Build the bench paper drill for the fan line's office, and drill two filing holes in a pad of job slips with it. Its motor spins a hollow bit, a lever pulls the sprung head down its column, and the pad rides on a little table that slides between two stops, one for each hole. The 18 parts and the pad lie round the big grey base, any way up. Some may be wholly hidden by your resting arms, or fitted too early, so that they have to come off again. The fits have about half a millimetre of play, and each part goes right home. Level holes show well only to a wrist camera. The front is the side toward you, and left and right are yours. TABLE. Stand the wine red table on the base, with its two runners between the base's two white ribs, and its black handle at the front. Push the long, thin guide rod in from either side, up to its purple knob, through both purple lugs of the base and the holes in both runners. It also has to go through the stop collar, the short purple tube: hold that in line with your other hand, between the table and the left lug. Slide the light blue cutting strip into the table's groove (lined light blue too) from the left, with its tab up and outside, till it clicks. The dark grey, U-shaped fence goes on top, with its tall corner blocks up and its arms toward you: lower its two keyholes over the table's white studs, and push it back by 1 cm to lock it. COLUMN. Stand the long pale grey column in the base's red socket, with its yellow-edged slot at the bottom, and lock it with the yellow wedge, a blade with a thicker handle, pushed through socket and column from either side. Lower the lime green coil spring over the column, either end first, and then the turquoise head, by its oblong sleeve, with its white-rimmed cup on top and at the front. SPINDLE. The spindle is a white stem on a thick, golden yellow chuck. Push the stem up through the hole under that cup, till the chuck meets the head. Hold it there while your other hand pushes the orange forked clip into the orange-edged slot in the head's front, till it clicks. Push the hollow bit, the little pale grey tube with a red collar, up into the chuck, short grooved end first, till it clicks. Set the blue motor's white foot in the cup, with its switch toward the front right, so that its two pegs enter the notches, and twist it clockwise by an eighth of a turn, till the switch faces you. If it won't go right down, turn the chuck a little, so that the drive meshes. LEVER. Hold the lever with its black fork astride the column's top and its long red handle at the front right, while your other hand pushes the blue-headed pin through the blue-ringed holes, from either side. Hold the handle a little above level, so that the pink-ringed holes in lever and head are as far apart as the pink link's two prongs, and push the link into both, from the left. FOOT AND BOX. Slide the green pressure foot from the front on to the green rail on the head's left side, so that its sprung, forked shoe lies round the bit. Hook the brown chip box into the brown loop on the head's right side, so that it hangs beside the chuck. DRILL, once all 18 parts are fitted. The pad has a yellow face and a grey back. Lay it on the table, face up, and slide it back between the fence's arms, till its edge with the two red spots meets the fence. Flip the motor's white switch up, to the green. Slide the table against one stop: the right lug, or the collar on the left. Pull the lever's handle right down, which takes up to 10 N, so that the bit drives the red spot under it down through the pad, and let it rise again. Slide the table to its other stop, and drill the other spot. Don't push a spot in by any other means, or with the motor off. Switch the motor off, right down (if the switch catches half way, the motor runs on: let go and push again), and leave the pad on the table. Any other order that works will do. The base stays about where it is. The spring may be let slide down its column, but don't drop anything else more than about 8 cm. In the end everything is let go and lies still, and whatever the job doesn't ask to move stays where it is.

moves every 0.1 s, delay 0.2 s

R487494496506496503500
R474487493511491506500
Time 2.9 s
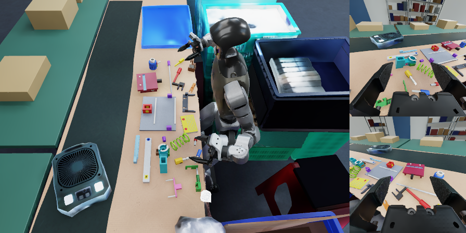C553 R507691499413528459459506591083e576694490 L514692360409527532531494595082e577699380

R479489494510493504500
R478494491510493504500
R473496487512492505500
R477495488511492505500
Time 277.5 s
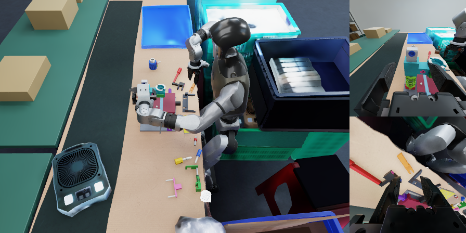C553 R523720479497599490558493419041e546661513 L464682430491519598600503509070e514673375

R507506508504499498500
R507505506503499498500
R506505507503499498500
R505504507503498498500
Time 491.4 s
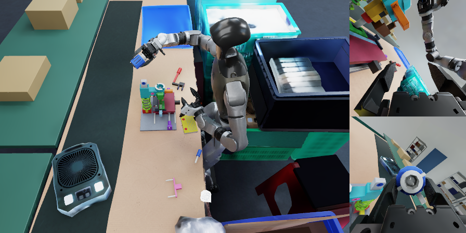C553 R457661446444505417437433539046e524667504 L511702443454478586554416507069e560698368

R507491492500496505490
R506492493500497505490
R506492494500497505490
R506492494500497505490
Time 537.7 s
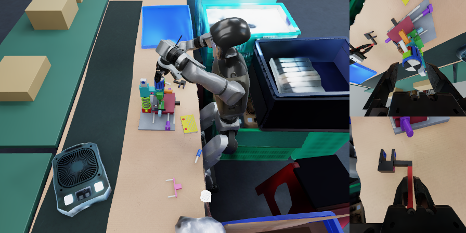C553 R501729498477573435406501534010e547673511 L483676437476596514444498417056e514630400

R495494498
R496495499
R496496499
R496496499
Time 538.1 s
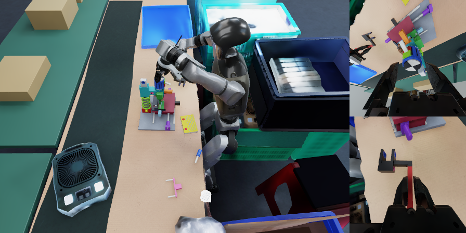C553 R501727498477573435406501534010e547672512 L483676437476596514444498417056e514630400

R497496499
R498497500
R498499500
hold
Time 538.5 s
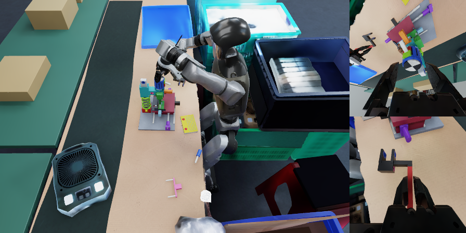C553 R500726497476571434406500535010e547672512 L483676437476596514444498417056e514630400

hold
hold
hold
R502498494498500499491 L502497499502499499500
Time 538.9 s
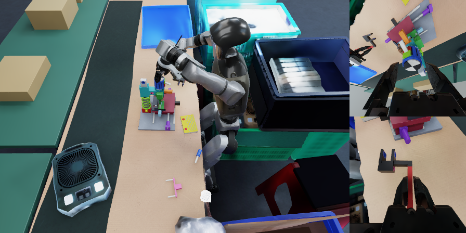C553 R500726497476571434406500534010e547672512 L483676437476596514444498417056e515630400

R502495489496500499491 L503495498503499497500
R502492485495500499491 L505493497505498496500
R499490484494501500491 L504493497505499496500
R500490484494501499491 L505492497505499496500
R500490484494501499491 L505493497505499495500
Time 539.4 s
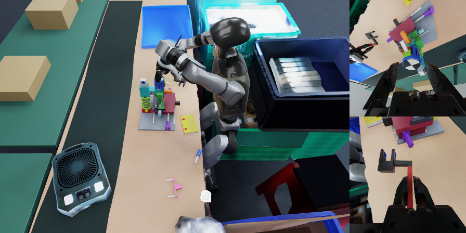C553 R501724493477568431406503534010e548670512 L484674436478596517446503416056e515630398

R500492489496500500491 L503494497504499497500
R500494488495500500491 L503496497504499497500
R500495486494501500491 L504498497505499496500
R501496483493501499491 L505499497505499495500
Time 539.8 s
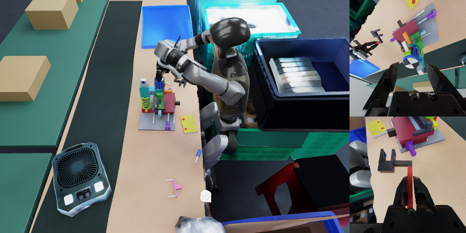C553 R502722489478564427406506534010e550669512 L485672435482596522447509415056e515629396

R502496482493501499491 L506500497506499494500
R501496481493501499491 L506500497506500494500
R502496481493501499491 L506500496506500494500
R501497483494501499491 L506500498505500495500
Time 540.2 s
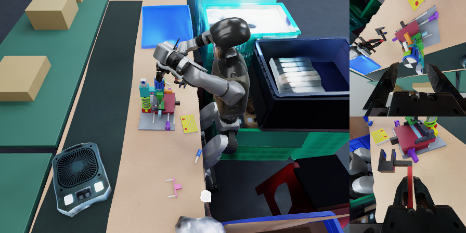C553 R502721483477559423407510535010e550669512 L486671433486595527450517415056e515629393

R502497483493501499491 L506500498505499495500e497507488
R502497483493501499491 L506501498506499495500e497509488
R503496482493501498491 L506500499507500495500
R504496481493501498491 L506498499506500496500
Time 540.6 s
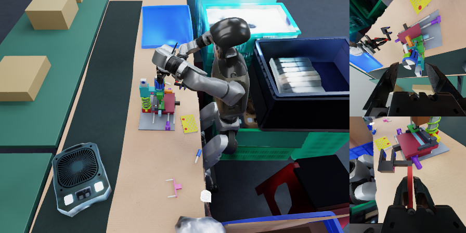C553 R502720478477554419407513535010e551670512 L487671432491594532453524415056e515631390

R504496480492501498491 L506499499506500495500
R504497481492501498491 L507500499507500494500
R504497484493500498491 L506501499506500495500
R504497484494500498491 L506500499506500495500
